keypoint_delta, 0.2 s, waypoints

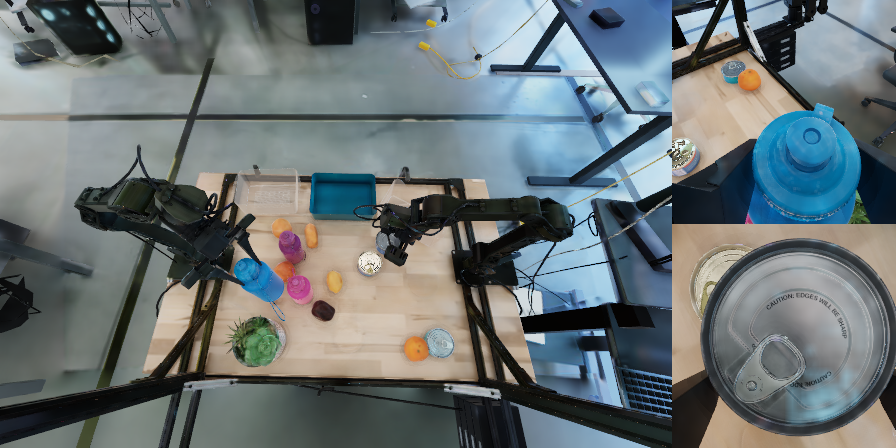R 194 791 290, -19 98 1, 48 8 87, 80. L -184 548 140, 68 55 -49, -59 1 -80, 46. Camera 933, 0 91 42, 100 0 0

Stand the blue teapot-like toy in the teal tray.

R524492557508502554500497460 L513500536562486574499487507
